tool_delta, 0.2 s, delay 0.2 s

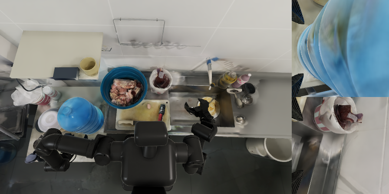R 344 1138 329, -22 58 78, 96 -1 28, 95. L -551 1313 79, 0 79 62, 100 -1 2, 95. Camera 1506, 0 96 29, 100 0 0

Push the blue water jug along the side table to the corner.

L565500523500515501500
